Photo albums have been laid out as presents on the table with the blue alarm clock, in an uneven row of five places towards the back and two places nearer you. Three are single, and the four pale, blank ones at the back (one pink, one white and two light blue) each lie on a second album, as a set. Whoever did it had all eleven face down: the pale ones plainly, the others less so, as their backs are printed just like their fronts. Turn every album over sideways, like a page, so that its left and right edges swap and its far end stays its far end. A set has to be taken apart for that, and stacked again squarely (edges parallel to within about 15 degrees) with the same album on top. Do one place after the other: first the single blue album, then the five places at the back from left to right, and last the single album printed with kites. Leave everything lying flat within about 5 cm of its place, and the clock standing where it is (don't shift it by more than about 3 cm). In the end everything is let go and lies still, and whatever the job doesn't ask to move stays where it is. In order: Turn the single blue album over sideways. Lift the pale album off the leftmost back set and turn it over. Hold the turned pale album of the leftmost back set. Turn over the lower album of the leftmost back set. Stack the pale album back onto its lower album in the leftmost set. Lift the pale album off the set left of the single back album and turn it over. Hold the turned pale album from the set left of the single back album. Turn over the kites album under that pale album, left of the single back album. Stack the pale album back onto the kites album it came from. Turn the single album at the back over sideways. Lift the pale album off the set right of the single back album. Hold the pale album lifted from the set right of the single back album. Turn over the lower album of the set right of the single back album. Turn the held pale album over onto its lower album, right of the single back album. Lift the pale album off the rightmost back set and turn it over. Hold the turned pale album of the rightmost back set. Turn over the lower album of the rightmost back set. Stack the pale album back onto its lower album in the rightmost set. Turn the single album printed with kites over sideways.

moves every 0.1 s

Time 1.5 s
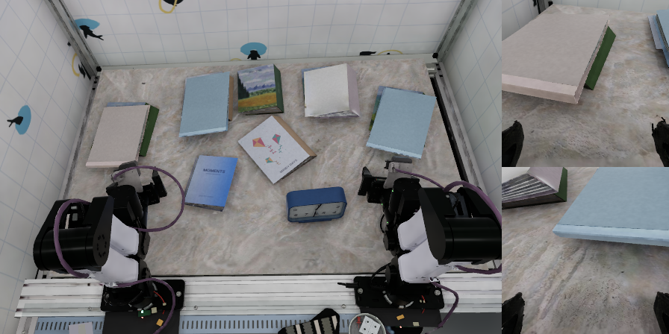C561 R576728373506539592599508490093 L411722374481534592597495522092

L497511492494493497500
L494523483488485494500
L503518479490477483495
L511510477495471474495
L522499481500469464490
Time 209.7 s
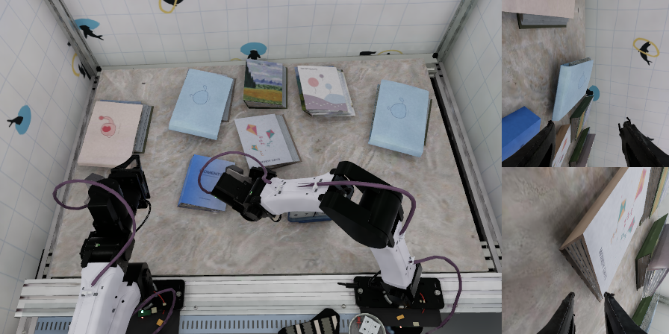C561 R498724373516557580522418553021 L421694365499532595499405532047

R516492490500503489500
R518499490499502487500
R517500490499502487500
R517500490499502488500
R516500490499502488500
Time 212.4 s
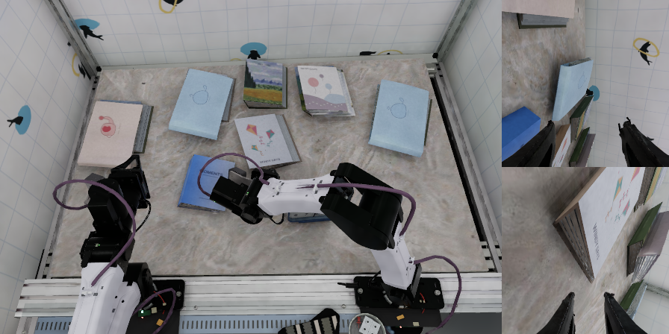C561 R502723370524555580515417553021 L421694365499532595499405532047

R476506507485494503500
R468503513483492502500
R465499521482492501491
R468499524481491499491
R468500524481491498491
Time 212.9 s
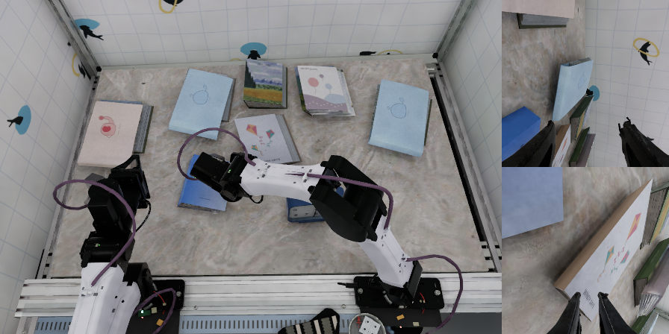C561 R486720379514568572518427565012 L421694365499532595499405532047

R468502523482490498495
R473509520484490499490
R479516517485491500493
R485525516488492502500
R485530518491492505500
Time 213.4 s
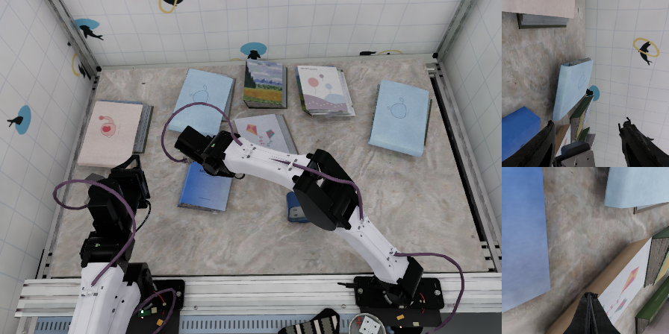C561 R474721388507576565516435574000 L421694365499532595499405532047

R492533514492493504500
R493530514494493505500
R498522511496494505500
R503516508497495504500
R509512504498496503500
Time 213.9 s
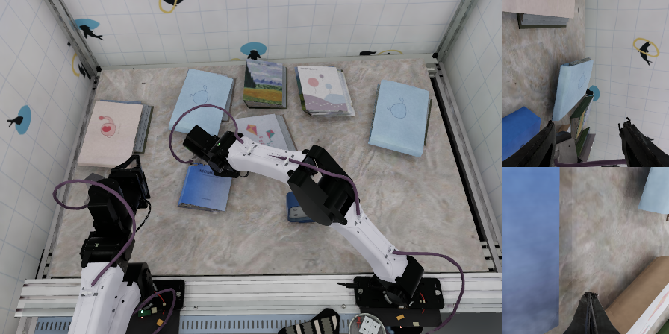C561 R476732391506581559513441580000 L421694365499532595499405532047

R511504503499496503500
R512495503500496505500
R512488502500496505500
R512488501500496504500
R513489502500497504500
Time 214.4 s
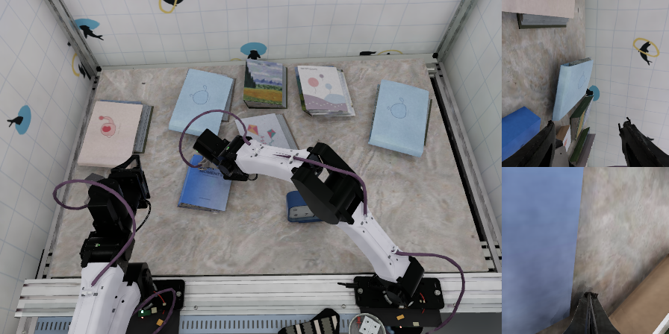C561 R481735390506581558512442580000 L421694365499532595499405532047

R511489502499497503500
R510490501498498501500
R510486501499499498500
R512482499500500494500
R507470498503500494500
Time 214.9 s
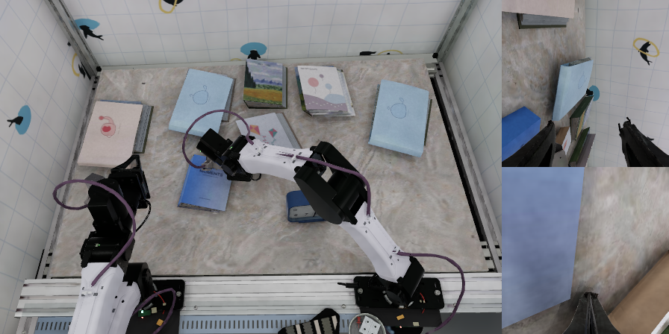C561 R484735389508582557511442581000 L421694365499532595499405532047

R501460497506500495500
R496450494509500497500
R493444490511500499500
R492448490510499501500
R493451493508500504500
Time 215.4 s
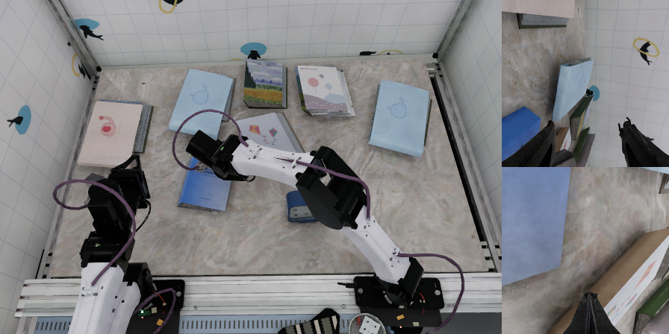C561 R481725386512577563506436577000 L421694365499532595499405532047

R497460499506501505500
R500469502505501504500
R503475502504501503500
R502476502504500503500
R501476502504500504500
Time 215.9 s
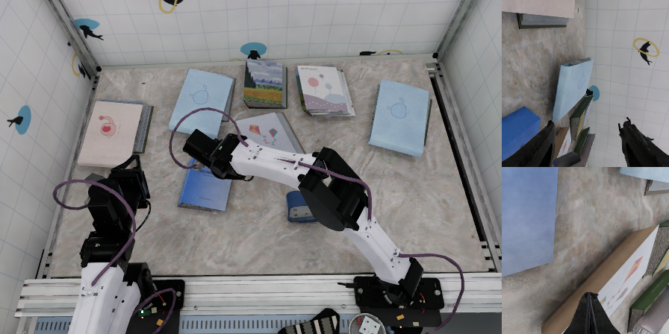C561 R481722386511576564507435576000 L421694365499532595499405532047

R501476502504500504500
R502480501503500503500
R502489500
R502500500
R502508499
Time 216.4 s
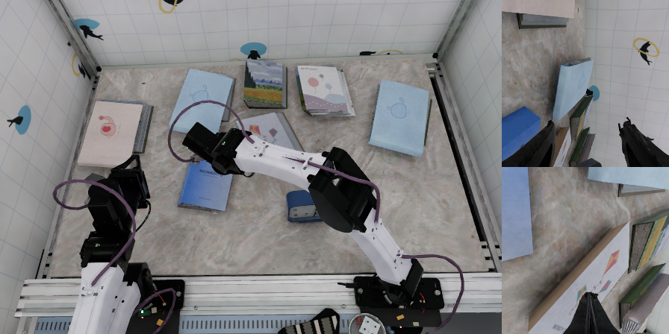C561 R481714387508574567510432573000 L421694365499532595499405532047

R502509499
R501508499
R500506500
R500504500
R500504500
R499504500
R499504500
R499504500
R500493503504500502500
